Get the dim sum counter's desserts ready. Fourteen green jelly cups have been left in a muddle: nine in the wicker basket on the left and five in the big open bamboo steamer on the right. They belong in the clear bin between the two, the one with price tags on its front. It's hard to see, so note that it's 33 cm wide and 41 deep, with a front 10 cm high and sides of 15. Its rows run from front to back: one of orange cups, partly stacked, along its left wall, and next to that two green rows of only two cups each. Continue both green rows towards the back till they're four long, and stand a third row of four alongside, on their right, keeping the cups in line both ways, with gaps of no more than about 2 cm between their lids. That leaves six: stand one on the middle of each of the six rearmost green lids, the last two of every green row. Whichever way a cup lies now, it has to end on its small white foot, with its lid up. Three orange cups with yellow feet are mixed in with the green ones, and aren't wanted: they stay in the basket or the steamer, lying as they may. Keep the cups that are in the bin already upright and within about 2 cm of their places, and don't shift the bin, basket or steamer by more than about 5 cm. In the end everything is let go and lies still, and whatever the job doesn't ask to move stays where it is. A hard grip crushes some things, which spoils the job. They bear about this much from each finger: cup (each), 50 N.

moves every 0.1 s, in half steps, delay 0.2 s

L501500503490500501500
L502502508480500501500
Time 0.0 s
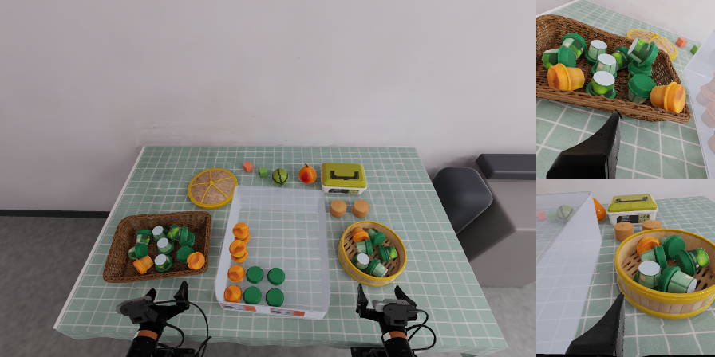C551 R571702308505535594600502494100 L419700309502539592595472510100

L502498518468502501500
L504492527464502500500
L506488538461500498500
L508488543458496494500
L509490549455492492495
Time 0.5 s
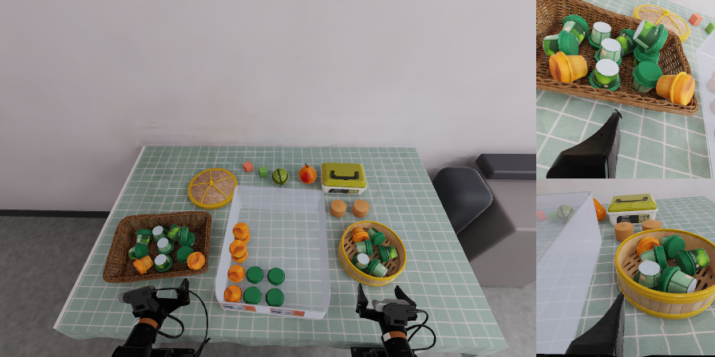C551 R571702308505535594600502494100 L419701312501556583596476515100

L510492554452486490495
L509492563453480491490
L509492570453476491490
L507494576454468494490
L506498578453462495490
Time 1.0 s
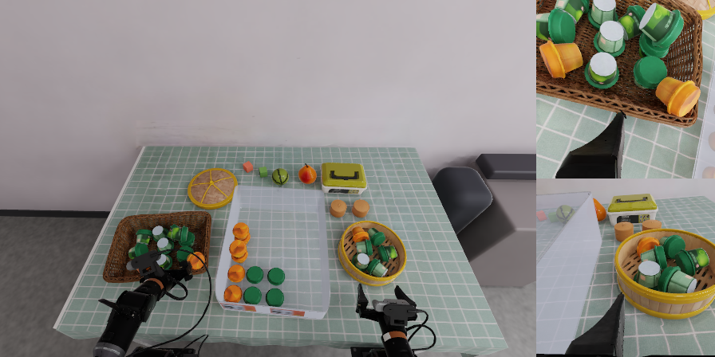C551 R571702308505535594600502494100 L420699323500580560593477530090

L502516573454454501492
L498532565452450504500
L493544543458458509500
L489552524465468510500
L492534509478482507500
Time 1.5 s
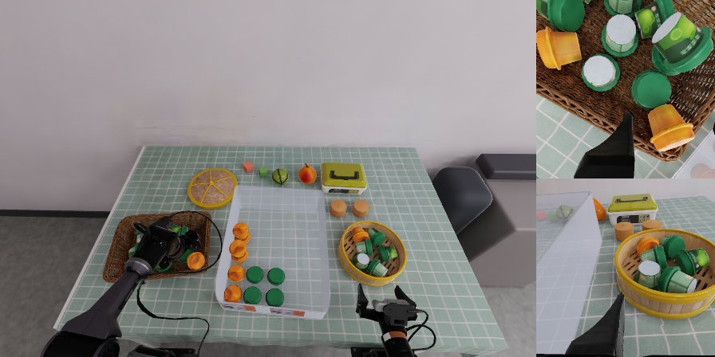C551 R571702308505535594600502494100 L422702338489594532581490558078

L496516502490490505500
L497500501496496502500
hold
hold
hold
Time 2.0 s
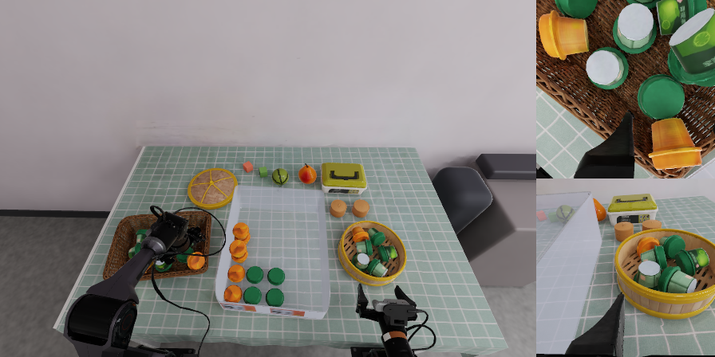C551 R571702308505535594600502494100 L420708341483597516572502569078

hold
hold
hold
hold
L498524503503498495500
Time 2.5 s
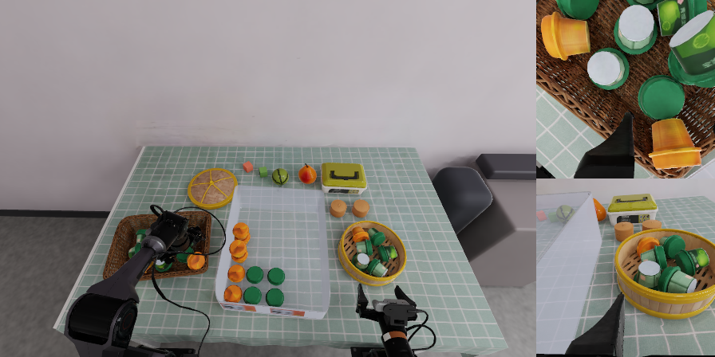C551 R571702308505535594600502494100 L420708341482597515572502569078

L493546507507494490500
L492562509506492487500
L494566513507492486500
L498556513508494488500
L500546512505496492500
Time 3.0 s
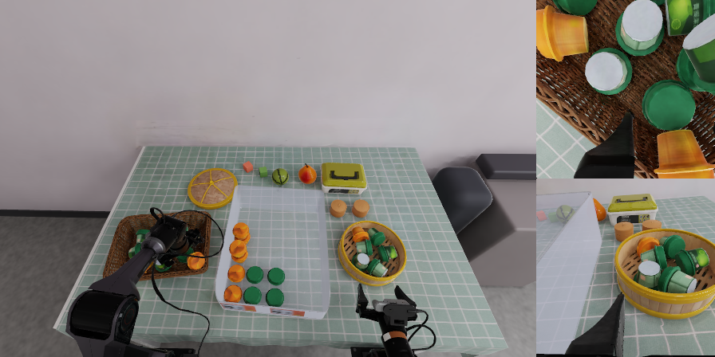C551 R571702308505535594600502494100 L418714342484597516571500571078

L501536510503498495500
L500530507
L501520503
L502512501
L500506500502498497495
